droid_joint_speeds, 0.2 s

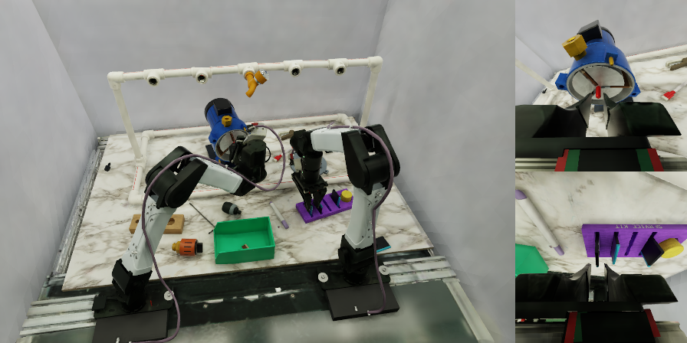R joints 14 98 63 -56 0 1, 243 -241 66, -1 0 -100, 24 -97 0, 23. L joints -53 127 79 45 -65 16, 447 -12 161, 98 22 -1, 20 -92 -33, 24. Camera -425 22 886, 71 -9 -70, -12 -99 0

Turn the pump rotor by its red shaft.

[0.00, 0.01, -0.02, 0.03, 0.00, 0.00, 0.74, 0.01, 0.00, 0.01, -0.01, 0.01, 0.00, 0.72]
